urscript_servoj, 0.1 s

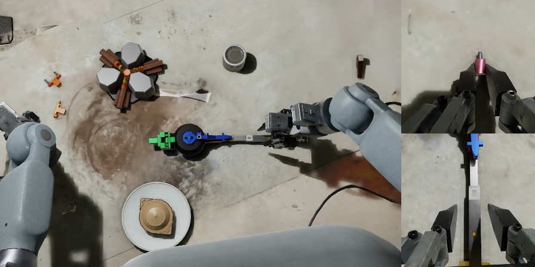R joints -57 48 -10 79 -7 -6 -51, 326 -166 50, 5 53 -85, 99 -10 0, 35. L joints 59 -67 -17 -64 -61 17 -39, 464 457 11, 43 38 -82, 67 -75 0, 13. Camera 117 19 1204, 20 -3 -98, -14 -99 0
servoj([-0.9890, 0.8406, -0.1731, 1.3839, -0.1206, -0.0968, -0.8844]) # right
rq_move(166) # right
servoj([1.0314, -1.1609, -0.3054, -1.1161, -1.0700, 0.2952, -0.6789]) # left
rq_move(223) # left

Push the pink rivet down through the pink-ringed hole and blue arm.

rq_move(168) # right
servoj([1.0319, -1.1582, -0.3043, -1.1168, -1.0698, 0.3002, -0.6737]) # left
rq_move(255) # left
